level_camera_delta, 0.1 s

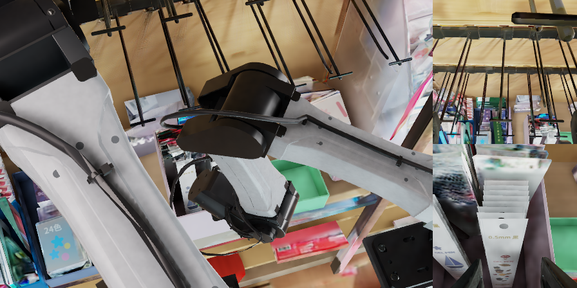R 22 988 455, -17 70 69, 96 -4 27, 45. L -192 403 387, -24 54 81, 96 -1 29, 98. Camera 1227, 0 88 47, 100 0 0

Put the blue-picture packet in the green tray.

R451473488504501508510 L500500500500500500500
